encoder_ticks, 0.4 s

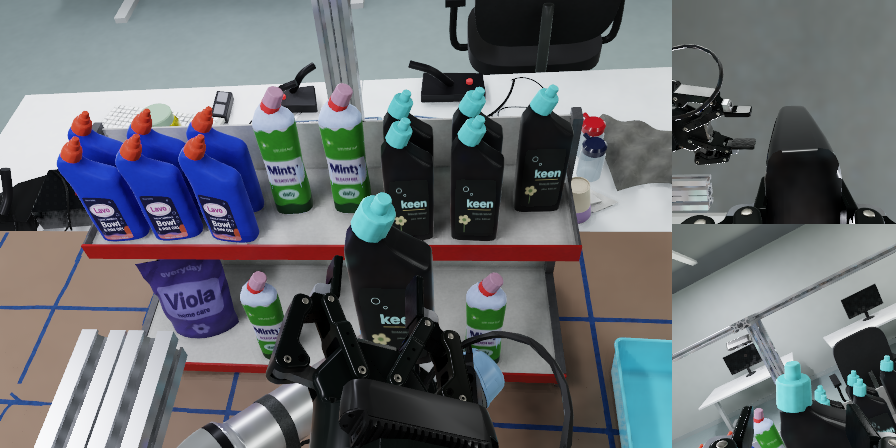R joints 135 -117 97 -160 -131 26, 309 -144 790, 100 4 0, 3 -90 -44, 62. L joints -132 -146 -48 106 90 134, 380 -148 582, 0 0 100, 100 4 0, 40. Camera 13 -198 1196, 65 17 -74, 11 -99 -13
3579,712,3156,229,554,2340,62,544,383,1505,3253,3077,3567,40

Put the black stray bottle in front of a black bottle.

3473,745,3135,219,660,2339,56,544,381,1509,3251,3077,3567,1
